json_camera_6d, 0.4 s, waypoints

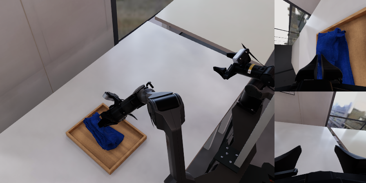R 388 -133 1249, -67 -32 67, 68 -63 38, 99. L -147 138 1128, -78 57 26, 42 15 90, 9. Camera 1018, 0 -66 -75
{"right": {"position": [0.388, -0.133, 1.249], "rotation": [-0.295, -0.707, -0.643, 0.679, -0.628, 0.380], "gripper": 0.099}, "left": {"position": [-0.147, 0.138, 1.128], "rotation": [-0.475, -0.806, 0.353, 0.416, 0.148, 0.897], "gripper": 0.009}}

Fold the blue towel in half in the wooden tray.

{"right": {"position": [0.388, -0.133, 1.250], "rotation": [-0.295, -0.707, -0.643, 0.679, -0.629, 0.379], "gripper": 0.099}, "left": {"position": [-0.147, 0.138, 1.126], "rotation": [-0.485, -0.800, 0.353, 0.430, 0.133, 0.893], "gripper": 0.000}}
